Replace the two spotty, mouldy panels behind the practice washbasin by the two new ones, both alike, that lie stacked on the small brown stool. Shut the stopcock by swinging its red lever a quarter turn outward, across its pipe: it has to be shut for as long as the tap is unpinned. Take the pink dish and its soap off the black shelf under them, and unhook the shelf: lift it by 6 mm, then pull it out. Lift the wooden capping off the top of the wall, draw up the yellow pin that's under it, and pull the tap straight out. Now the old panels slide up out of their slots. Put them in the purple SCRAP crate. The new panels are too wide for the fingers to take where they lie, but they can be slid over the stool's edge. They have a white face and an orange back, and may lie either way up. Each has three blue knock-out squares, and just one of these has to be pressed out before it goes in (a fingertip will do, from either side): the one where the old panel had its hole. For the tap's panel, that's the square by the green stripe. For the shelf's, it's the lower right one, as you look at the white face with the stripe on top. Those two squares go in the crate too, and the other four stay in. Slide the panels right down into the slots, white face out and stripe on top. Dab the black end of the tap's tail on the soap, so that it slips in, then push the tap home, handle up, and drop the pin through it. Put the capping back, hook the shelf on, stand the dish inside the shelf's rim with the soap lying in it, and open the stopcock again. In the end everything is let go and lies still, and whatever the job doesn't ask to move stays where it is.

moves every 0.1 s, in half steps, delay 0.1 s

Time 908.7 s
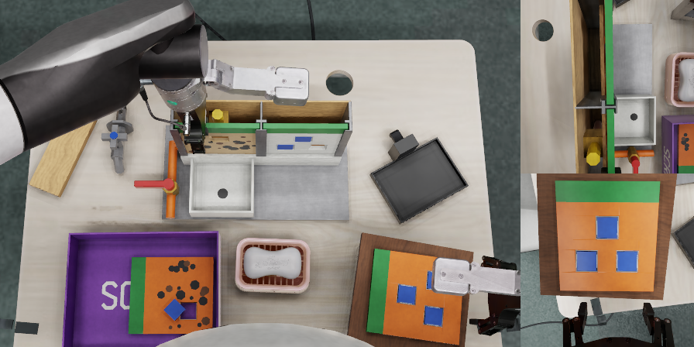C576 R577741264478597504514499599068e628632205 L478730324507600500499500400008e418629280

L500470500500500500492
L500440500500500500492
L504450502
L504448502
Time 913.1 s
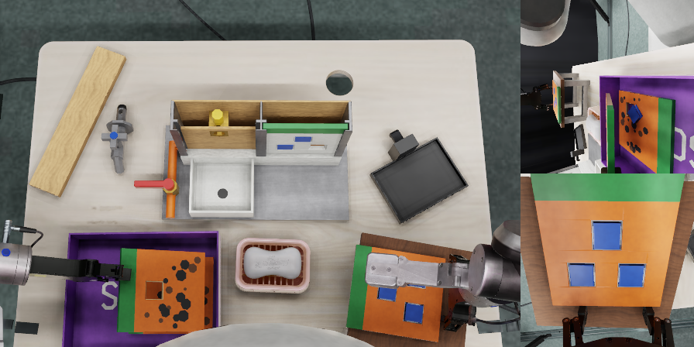C576 R568747265501600500515500599068e626640230 L450750272590543494457590499008e379650243

R486500501 L506522502
R486498501 L506518502500500496492
R486498503 L506514502
R486500503 L506512504500498496492
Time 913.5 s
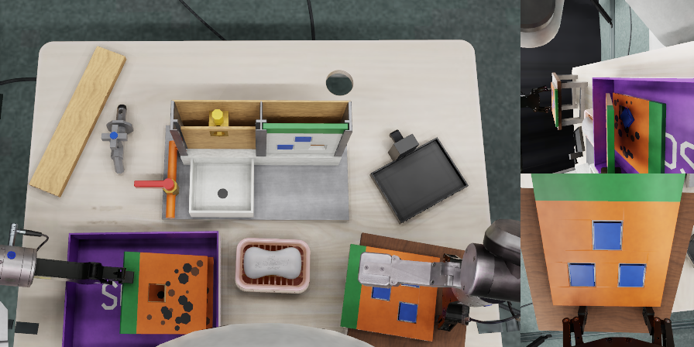C576 R566747265501600500515500599068e625641232 L450755271591541494459591499008e382655246

R488500503 L506510504
R488500501 L506510504502500496492
R490500502 L506508504
R494500500 L506504504
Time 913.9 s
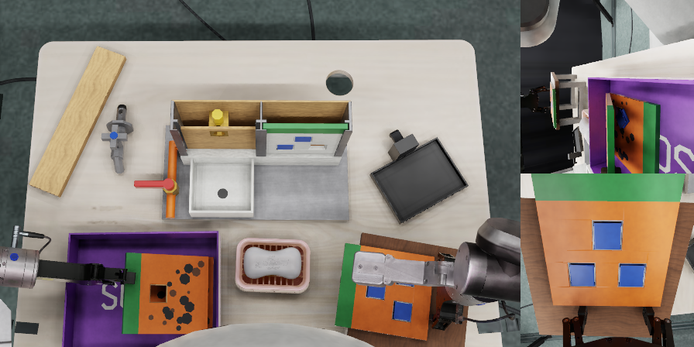C576 R564747265501600500515500599068e625642233 L450757271591540494460592500008e384657247

L506498502
L504496504
L504496504
L504496504
L504498504
L504498504
L504496502
L504496502
L502498502
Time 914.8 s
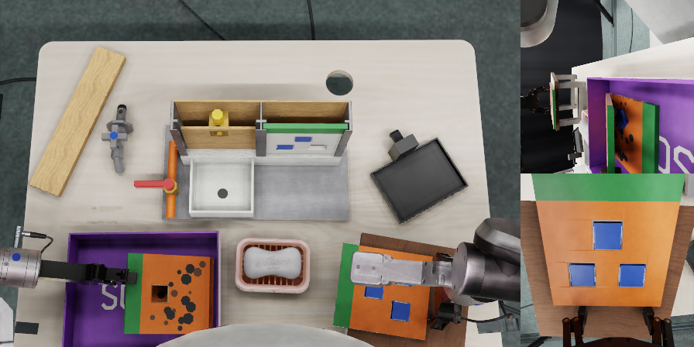C576 R564747265501600500515500599068e624642234 L451757271592540494460592500008e384658247

L502498504
L502498504
L502498504
L502498504
L502498504
L504496502
L504496502
L502498502
L502498504
L502498504
L502498504
L502498504
L504496502
L504496502500500498522
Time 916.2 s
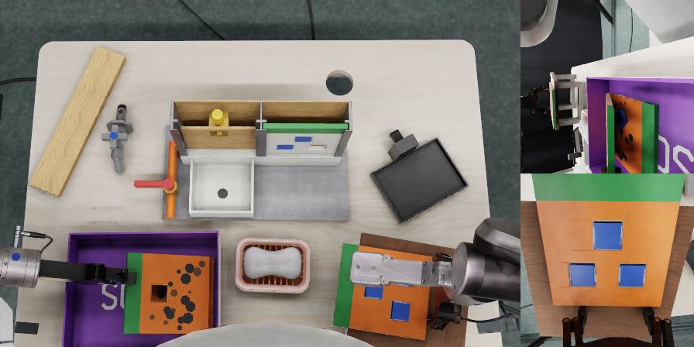C576 R564747265501600500515500599068e624642234 L451757271592540494460592500008e384658247

L502498502500500498522
L502498504500500498519
L504498502500500500505
L502508500501498516500
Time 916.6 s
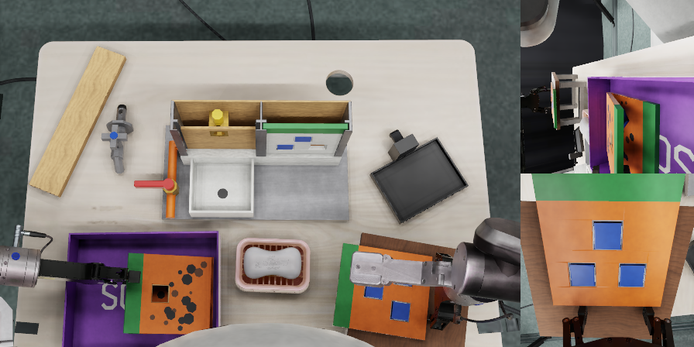C576 R564747265501600500515500599068e624642234 L451757272592539494460592500029e384657247

L500516502500498532500
L492502504500498532500
L486494507501500528500
L486458507500500510500
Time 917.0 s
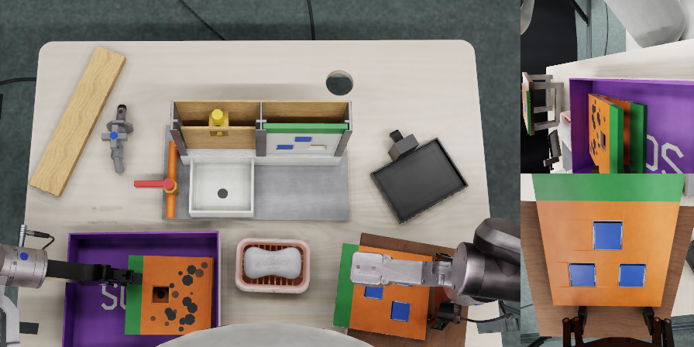C576 R564747265501600500515500599068e624642234 L448760271580560494440580499029e380650244

L492420504500502492500
L518408505501504480500
L546404508501506474500
L566440507499506476500
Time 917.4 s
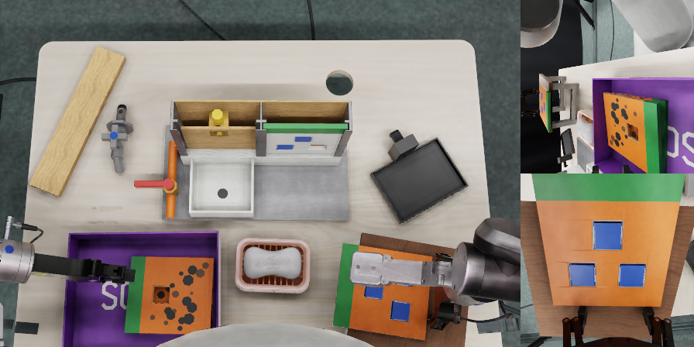C576 R564747265501600500515500599068e624642234 L452743271586550491450586500029e377645241

L571476511501506482500
L576492506499506482500e521536529
L550496504499504488500e515528515
L548504502500502490500
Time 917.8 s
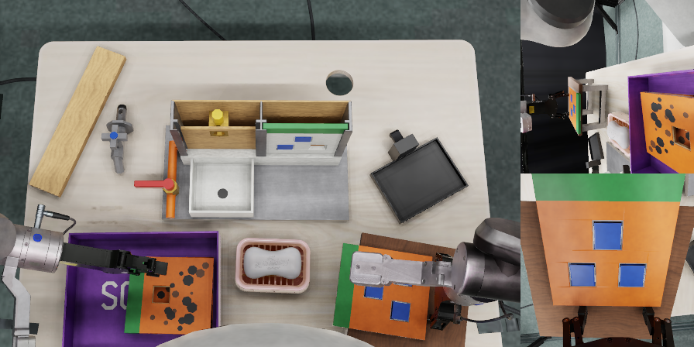C576 R564747265501600500515500599068e624642234 L465739273591540488460592501029e380649245

L562508505499502486500
L576506506499504484500
L550506504498504490500
L550506504500504490500
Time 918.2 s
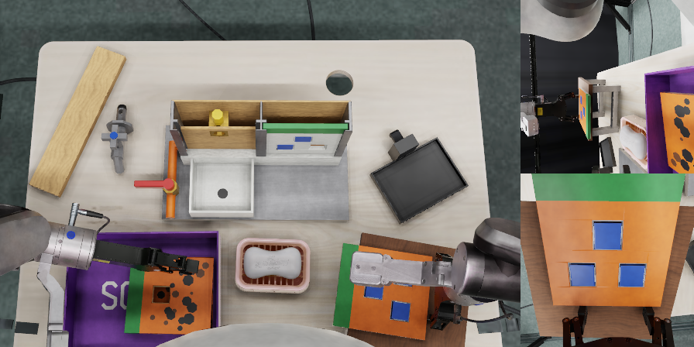C576 R564747265501600500515500599068e624642234 L477741274594532486468595501029e386656251

L564508507499504486500
L578506504499504484500
L552506503500502490500
L550506504498504490500
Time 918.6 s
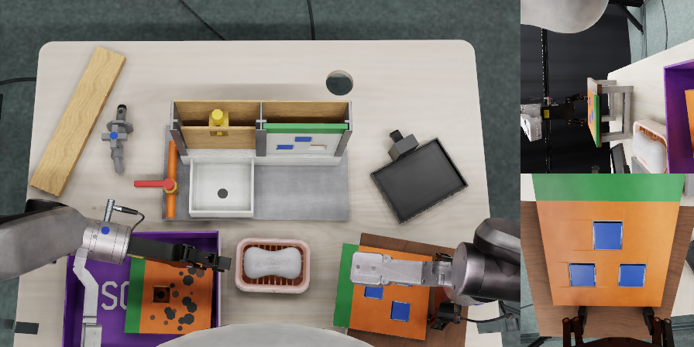C576 R564747265501600500515500599068e624642234 L489742275596524483476597502029e394663256

L562508507499504486500
L578506504499504484500
L552506501500502490500
L552504503500502490500
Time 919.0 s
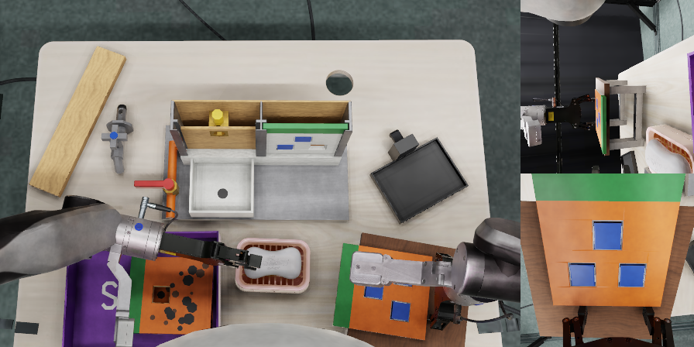C576 R564747265501600500515500599068e624642234 L501744276597516481485599502029e403670259

L562508505499502488500
L578506502499504486500
L552506501500502490500
L552504497500502494500
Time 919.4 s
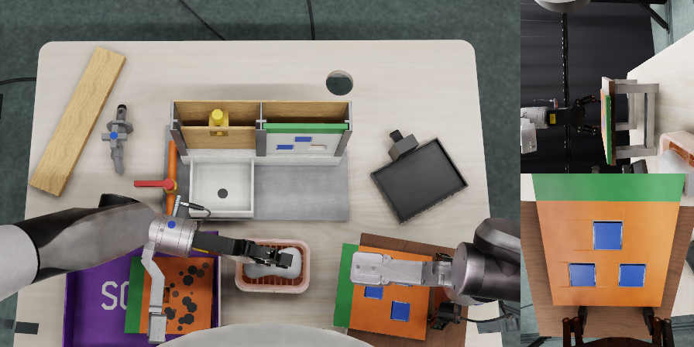C576 R564747265501600500515500599068e624642234 L512745277597508479492600502029e413676261

L562506495498502496500
L568502491498502494500e546530494
L550502492e534524490
L540502494
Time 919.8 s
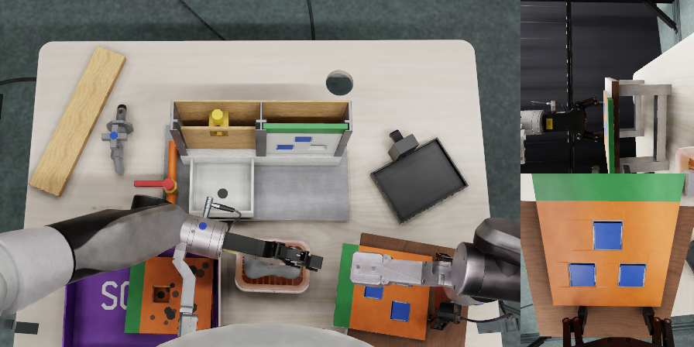C576 R564747265501600500515500599068e624642234 L523746276597505478495600501029e421680261

L536502494
L532500494
L524500495
L520500497
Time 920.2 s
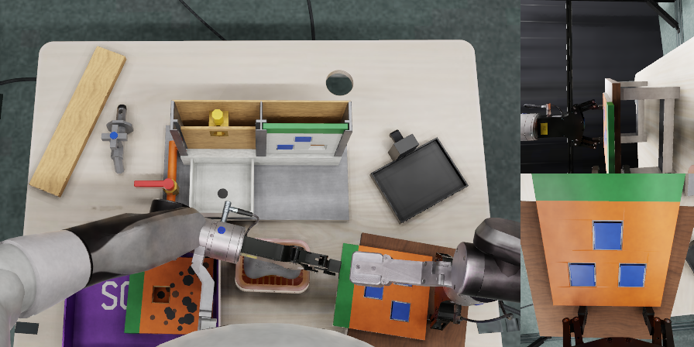C576 R564747265501600500515500599068e624642234 L529746274597505477495600501029e424682261

L518500497
L518500499
L516500499
L516500497
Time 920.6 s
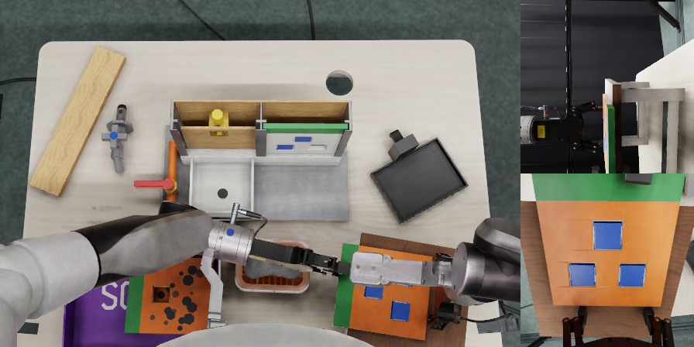C576 R564747265501600500515500599068e624642234 L532747274597505477495600501029e426683261

L512500499
L506500500
hold
hold
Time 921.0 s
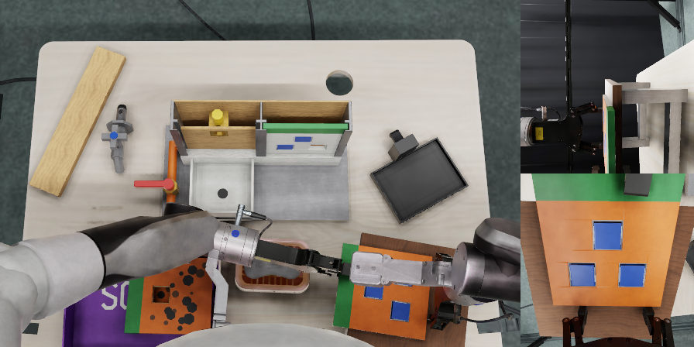C576 R564747265501600500515500599068e624642234 L533747273597505477495600501029e427683261

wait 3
R500496500500500500460 L502498502500500498470
R500492500500500500460 L502498500500500498470
R504488502500500500460 L500500500500500500481
R506488504502500500462 L500500498500500500492
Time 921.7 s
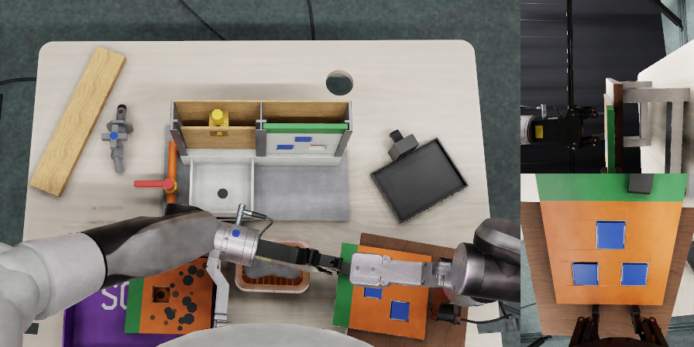C576 R563746265500600500515500599032e624642233 L534747274597504478496600501008e427683260

R504488504502500500473 L500500498500500500492
R504488500500500500489 L498502500500500500492
R500488502 L484484503
R496486502500500502500 L468464504
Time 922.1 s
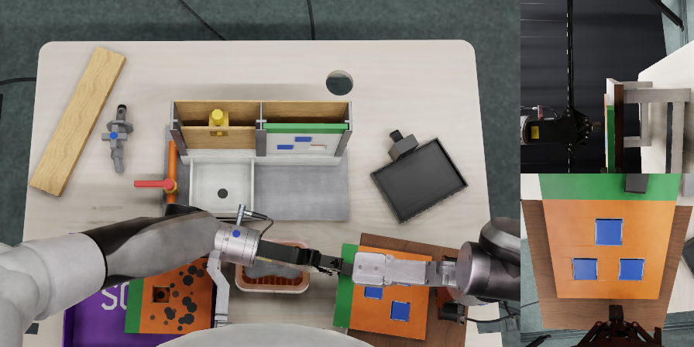C576 R564743265500600500514500599000e625641232 L533746273597504477496600501008e425682260

R470488503496496508500 L444470507502496504492
R448490507495496514500 L432486505502496504492
R440490509497494516500 L428496502500496504492
R438492509497494516500 L432498499500496504492
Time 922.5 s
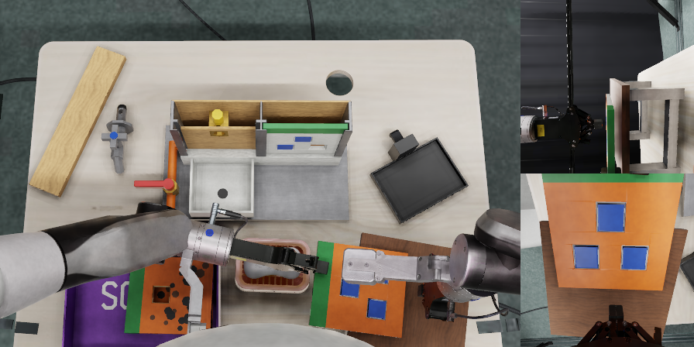C576 R555741265492600497511504599000e624641236 L521742274598507480493600501008e413678260

R432492505493494518500 L432498497500496506492
R428492507493492518500 L430500497500496506492
R452494506497494512500 L452500500
R452494504497496512500 L458498500
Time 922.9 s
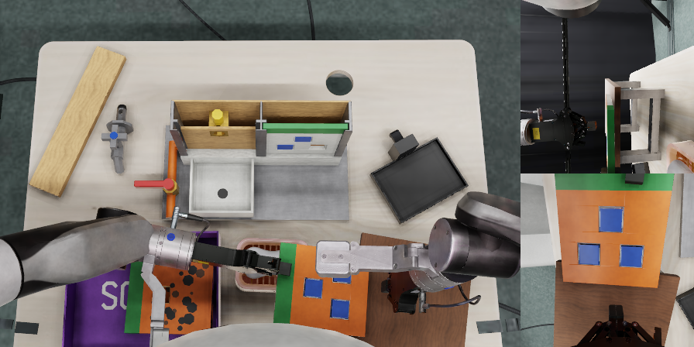C576 R542739267480598492506509599000e621644242 L508743273598511483489599501008e404673257

R438492505493496516500 L452496496500498502492
R428492507493492520500 L440502497500496506492
R452496504497494512500 L458500498
R452496502497496512500 L460498500500498502492
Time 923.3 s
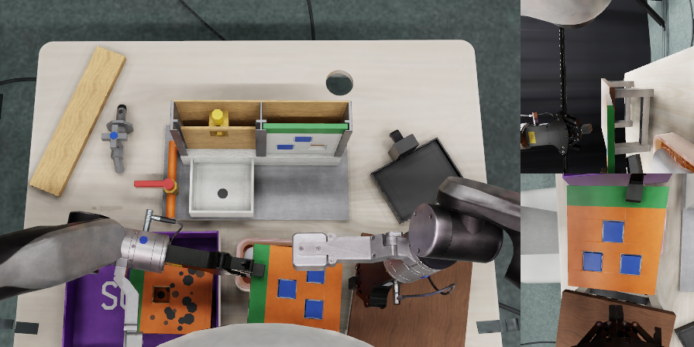C576 R530738267470594487501514599000e618646247 L499743273598513485487599501008e398670255

R436492505495494516500 L452496498500498502492
R428492507493494518500 L440500499500496504492
R452494504495496512500 L460498498
R452494502495496512500 L460498498500498504492
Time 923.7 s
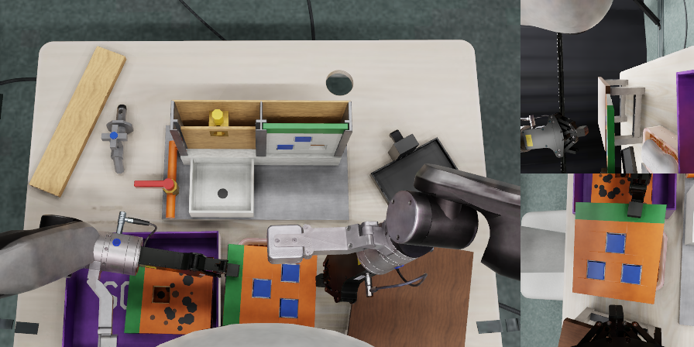C576 R518736268460590482496517598000e613650253 L490743273598515487485599500008e393667252

R438492503493494516500 L450498498
R428492504493492520500 L438500499500498504492
R452496504497496512500 L460500500e479490479
R452498502496496510500 L460498498500498502492e479490479
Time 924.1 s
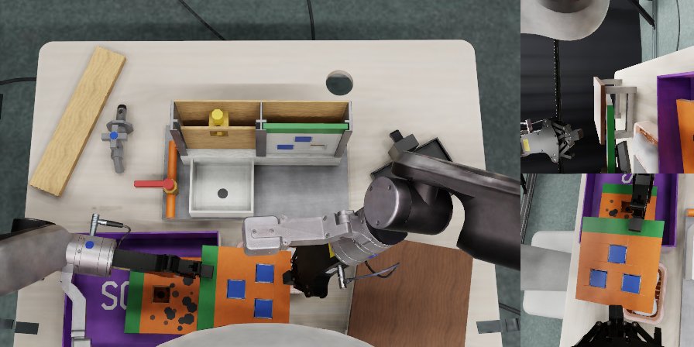C576 R506734269451584477490521597000e608653258 L480743272598518488482598501008e389664249

R436498503497496512500 L452498498500496502492
R426498502497496514500 L440502497500496504492
R450500500498498510500e475528511 L458500498
R452508498502500504500e472532509 L458500500500496504492
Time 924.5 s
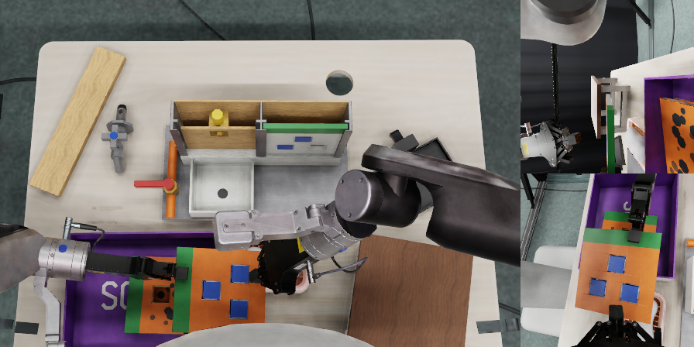C576 R494734269445579475486521597000e601658262 L471743272598520490480598500008e385662246

R440514497504502502500 L450498498
R428514492506502504500 L440500497500496504492
R452510494 L460500500
R453516490506502496500 L460502500500498506492
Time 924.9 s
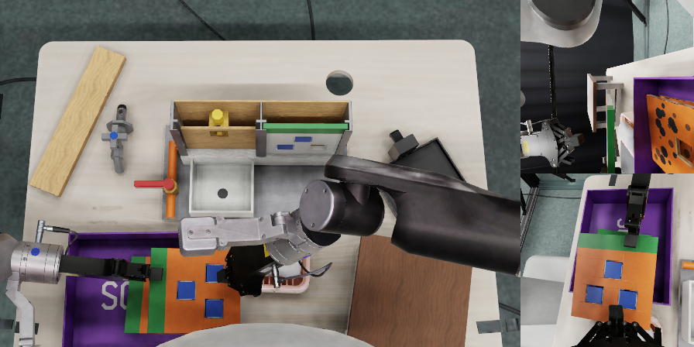C576 R482736268443579478487518598000e594665265 L461744272597522493478597500008e383659243

R444526495514508491500 L450504498500498506492
R433526483514506493500 L442508499500496506492
R453520484508504496500 L460506498
R461516490506504496500 L480512497500500506492
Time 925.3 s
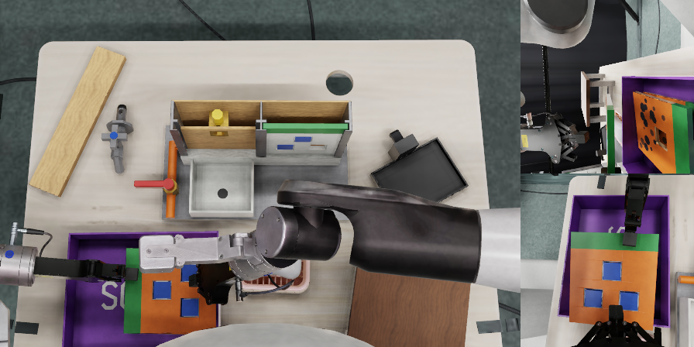C576 R471741267447584488492509599000e584671267 L452745272596526495474597500008e381658241

R466518496508506494500 L490520496500500510492
R465514490506504496500 L492520498498500508492
R474512491504502496500 L496514500498500506492
R480510495504502496500 L498512500e498506490
